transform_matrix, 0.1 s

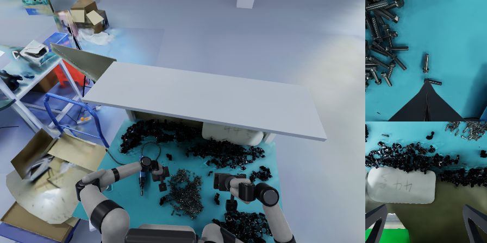R 278 -250 364, 59 0 -81, 0 100 0, 89. L 388 84 54, 1 -2 -100, -28 96 -2, 0. Camera -65 -52 1155, 65 2 -76, 4 -100 1
right matrix: -0.806 0.001 0.592 0.278 -0.001 1.000 -0.003 -0.250 -0.592 -0.004 -0.806 0.364; gripper: 0.089
left matrix: -0.961 -0.276 0.007 0.388 -0.276 0.961 -0.021 0.084 -0.001 -0.022 -1.000 0.054; gripper: 0.000

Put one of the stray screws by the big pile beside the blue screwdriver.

left matrix: -0.966 -0.259 0.006 0.389 -0.259 0.965 -0.023 0.082 0.000 -0.024 -1.000 0.049; gripper: 0.027
